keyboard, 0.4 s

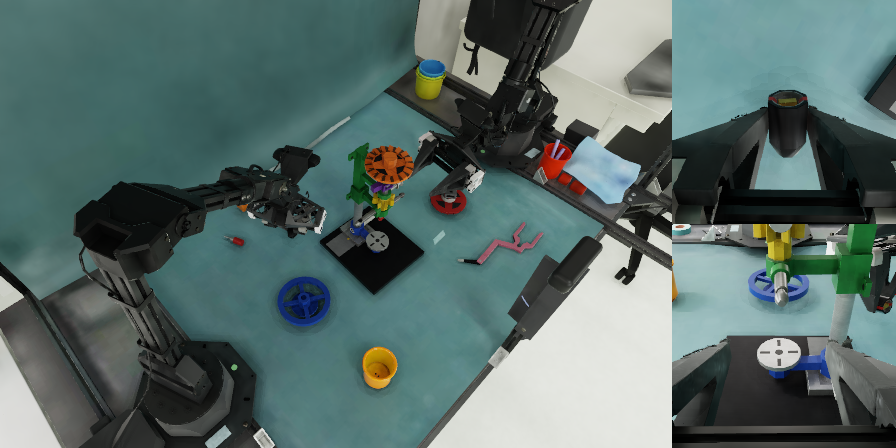R 175 676 612, -76 15 -63, -64 -3 77, 55. L -92 775 574, 9 96 26, 96 -1 -28, 22. Camera 824, 0 80 60, 100 0 0

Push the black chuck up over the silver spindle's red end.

L> a17 f6 w13 k14 q7 j3 x15
